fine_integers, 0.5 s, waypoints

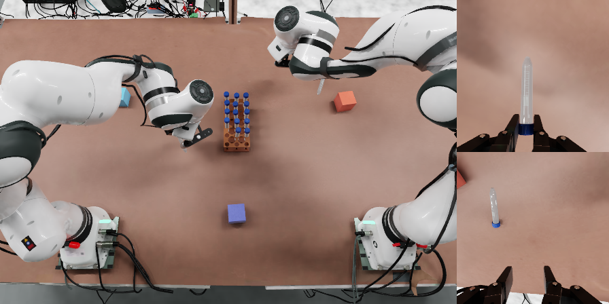R 646 -253 173, 39 -32 -86, 26 94 -24, 42. L 343 220 104, 10 37 -93, -57 78 25, 21. Camera -91 18 1045, 35 1 -94, 0 -100 -1
64619,-25331,17330,2760,26578,-4061,4233,34261,22046,10372,-8406,27720,4831,2058

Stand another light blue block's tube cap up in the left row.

66556,-36167,10726,5498,31299,-3812,4211,35808,14809,15920,-3098,23307,3702,14
